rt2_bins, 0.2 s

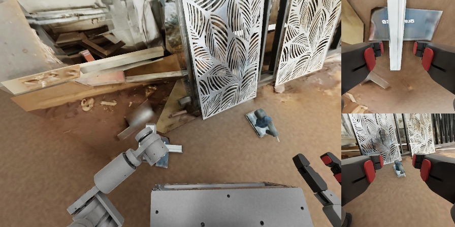R 278 -434 318, 93 2 -38, 2 -100 0, 106. L 365 290 19, 0 3 -100, -99 10 0, 106. Camera 261 199 941, 35 -2 -94, -2 -100 2

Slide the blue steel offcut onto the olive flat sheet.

0 128 128 128 128 128 128 0 126 123 128 128 128 133 0
